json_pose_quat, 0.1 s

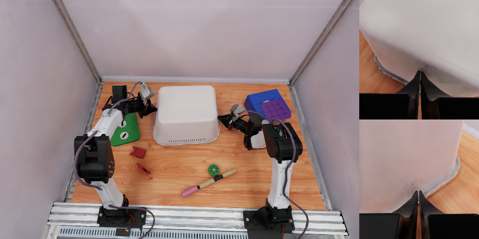R 480 -134 32, 59 81 -8, 81 -58 6, 0. L 453 193 148, 42 -81 -41, -88 -47 1, 0. Camera -89 48 970, 51 3 -86, 3 -100 -1
{"right": {"position": [0.480, -0.134, 0.032], "rotation": [0.290, -0.644, -0.353, -0.613], "gripper": 0.000}, "left": {"position": [0.453, 0.193, 0.148], "rotation": [0.283, 0.721, -0.431, 0.463], "gripper": 0.000}}

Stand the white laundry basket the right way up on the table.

{"right": {"position": [0.455, -0.092, 0.028], "rotation": [0.361, -0.645, -0.376, -0.558]}, "left": {"position": [0.440, 0.184, 0.195], "rotation": [0.295, 0.698, -0.449, 0.473]}}
